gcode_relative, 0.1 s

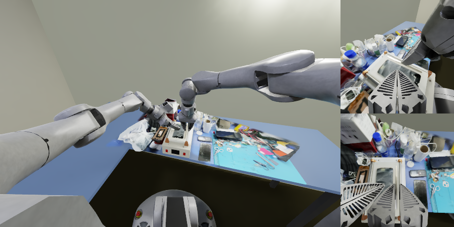R 419 -81 129, 33 -8 -94, -23 -97 1, 15. L 435 -24 122, 21 -68 -70, -96 -29 -1, 0. Base. Camera -238 25 630, 86 1 -50, 1 -100 0

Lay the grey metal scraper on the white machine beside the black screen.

T1 G91 G1 X-5.2 Y1.1 Z12.5 A-0.1 B0.0 C0.1 S30.3
T2 G91 G1 X-2.4 Y5.6 Z9.7 A0.3 B-0.1 C-0.2 S0.0
